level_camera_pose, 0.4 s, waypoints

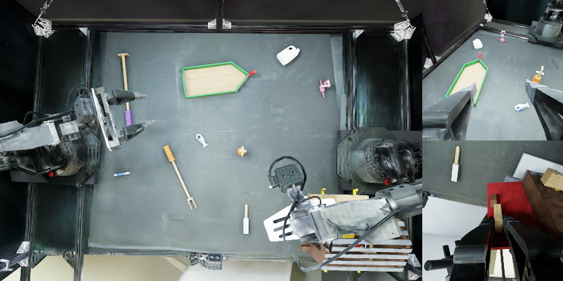R 177 649 -146, 5 98 -18, 95 1 30, 9. L -175 651 124, 93 21 29, 32 -12 -94, 62. Camera 870, -2 100 7, 100 2 0
R544662214505598482595501530009 L456663281593521529532488406062

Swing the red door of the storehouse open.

R545663218499599487600500496004
